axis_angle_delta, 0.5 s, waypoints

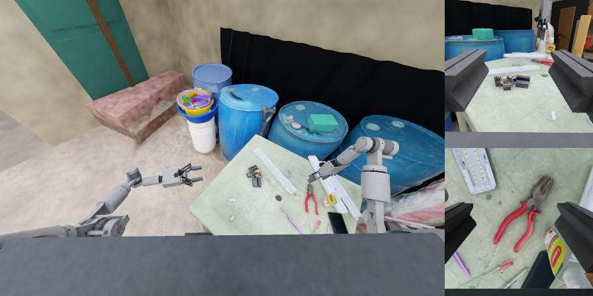R 490 -543 174, 7 0 -100, 22 -97 2, 72. L 516 122 221, 17 -99 1, -99 -17 0, 57. Base. Camera 107 0 937, 64 0 -77, -1 -100 -1

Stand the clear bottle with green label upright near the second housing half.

right position: -8.1 -9.0 1.7; rotation: 0.09 -0.39 -0.92 14.5; gripper: 7.4
left position: 0.0 0.0 0.0; rotation: 0.85 -0.43 -0.31 0.1; gripper: 5.8
base: 0.0 0.0 -0.2
